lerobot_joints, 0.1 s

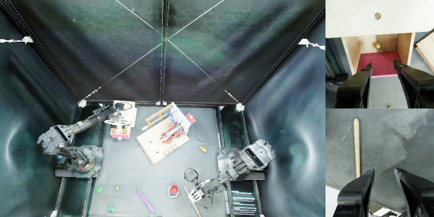R joints 33 1 38 1 50 89, -172 -230 53, -2 -2 -100, 57 -82 1, 33. L joints 45 -6 31 -1 65 -41, 199 266 119, -4 0 -100, -6 -100 0, 33. Camera -209 9 1248, 44 -1 -90, 2 -100 2
{"right_j1.pos": 33.2, "right_j2.pos": 0.6, "right_j3.pos": 38.4, "right_j4.pos": 1.1, "right_j5.pos": 50.1, "right_j6.pos": 89.1, "right_grip.pos": 52, "left_j1.pos": 45.1, "left_j2.pos": -6.0, "left_j3.pos": 31.3, "left_j4.pos": -1.0, "left_j5.pos": 65.5, "left_j6.pos": -41.4, "left_grip.pos": 53}

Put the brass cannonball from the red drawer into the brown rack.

{"right_j1.pos": 31.4, "right_j2.pos": 7.3, "right_j3.pos": 31.3, "right_j4.pos": 0.8, "right_j5.pos": 50.0, "right_j6.pos": 92.9, "right_grip.pos": 52, "left_j1.pos": 45.3, "left_j2.pos": -3.1, "left_j3.pos": 35.2, "left_j4.pos": -1.1, "left_j5.pos": 59.6, "left_j6.pos": -41.1, "left_grip.pos": 54}
